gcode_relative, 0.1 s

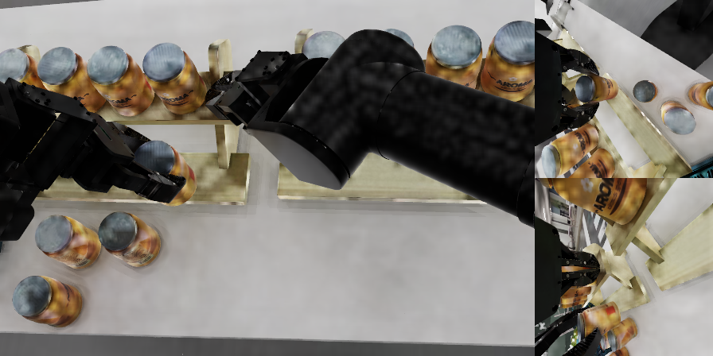R 554 22 153, 43 58 -69, -80 60 0, 0. L 449 95 153, 22 -25 -94, 74 67 -1, 65. Camera 158 -192 853, 35 19 -92, 4 -98 -19

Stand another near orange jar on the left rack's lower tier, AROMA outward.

T1 G91 G1 X0.5 Y-0.1 Z0.6
T2 G91 G1 X3.7 Y-1.5 Z-8.3 A0.1 B0.0 C0.4 S51.5
